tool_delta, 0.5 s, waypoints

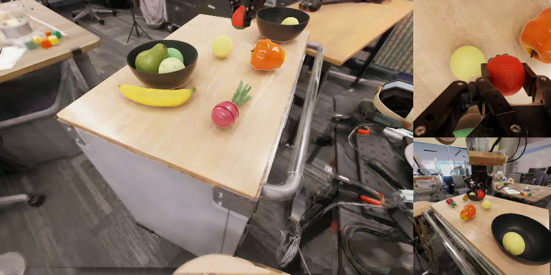R 85 185 563, -1 100 1, 58 1 -81, 41. Camera 294, 0 75 66, 100 1 0

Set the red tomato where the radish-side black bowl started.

R530325541498501500460
